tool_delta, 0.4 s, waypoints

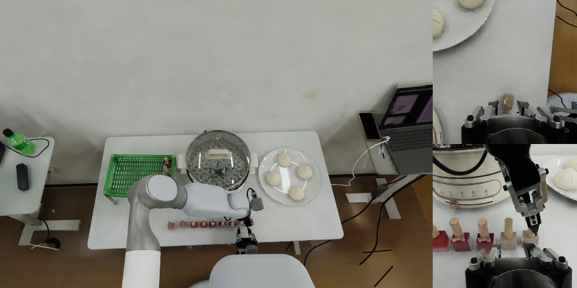R 142 1309 290, -3 62 78, 100 0 4, 37. L 171 1283 322, 29 95 6, 20 0 -98, 36. Camera 1348, 1 87 49, 100 -1 0

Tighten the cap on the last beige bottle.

R496524499500507500499 L503503502514500453501
